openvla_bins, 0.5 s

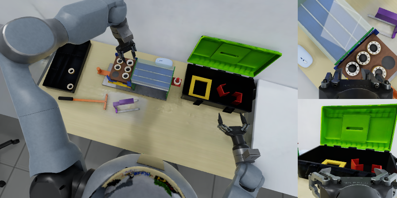R 403 68 852, -2 -84 55, 100 -2 1, 103. L -101 -203 898, 10 44 89, -87 48 -15, 47. Camera 948, 0 -31 -95

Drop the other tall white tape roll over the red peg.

128 128 128 128 128 128 255 129 129 131 128 128 128 116
